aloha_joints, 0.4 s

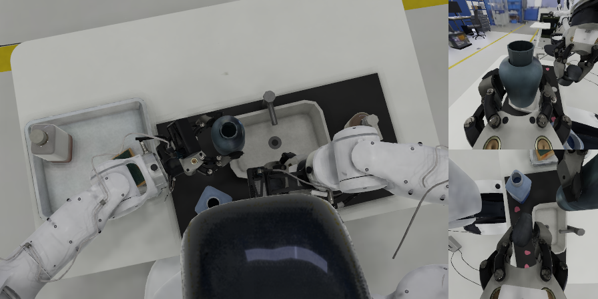R joints -24 -23 7 -133 -27 -21 51, 244 -89 229, 0 55 -84, 100 -1 -1, 38. L joints 59 -46 -26 -102 55 -19 14, 351 -21 261, 30 -95 -6, -95 -30 0, 73. Camera 160 20 1348, 15 -2 -99, -16 -99 0
[1.033, -0.796, -0.462, -1.780, 0.961, -0.335, 0.250, 0.61, -0.421, -0.395, 0.121, -2.323, -0.466, -0.371, 0.892, 0.32]

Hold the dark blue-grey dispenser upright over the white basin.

[1.035, -0.796, -0.464, -1.780, 0.961, -0.335, 0.248, 0.27, -0.548, -0.366, 0.037, -2.328, -0.656, -0.273, 0.775, 0.00]
